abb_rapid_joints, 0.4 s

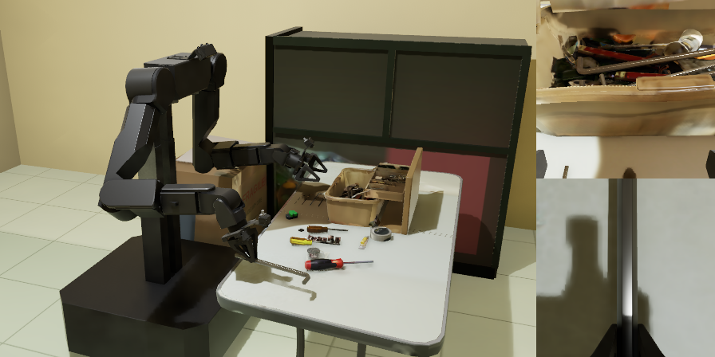R joints -5 40 8 -95 -39 -17 67, 415 -409 68, 46 -6 -89, -13 -99 -1, 13. L joints -5 -5 1 105 5 0 -32, 437 230 98, 92 -1 -38, -1 -100 0, 99. Camera 936 -1734 818, -32 88 -34, 94 34 0
T_ROB_R: MoveAbsJ [-5.5,40.1,7.8,-95.5,-39.3,-16.9,67.0], vmax, fine, tool0;
T_ROB_R: g_MoveTo 12.5;
T_ROB_L: MoveAbsJ [-5.2,-5.2,1.4,104.6,5.2,-0.5,-32.0], vmax, fine, tool0;
T_ROB_L: g_MoveTo 99.3;

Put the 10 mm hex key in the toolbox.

T_ROB_R: MoveAbsJ [-6.3,40.6,7.0,-95.7,-39.2,-17.0,66.6], vmax, fine, tool0;
T_ROB_R: g_MoveTo 0.0;
T_ROB_L: MoveAbsJ [-5.4,-5.3,1.5,104.4,5.3,-0.6,-31.6], vmax, fine, tool0;
T_ROB_L: g_MoveTo 99.1;
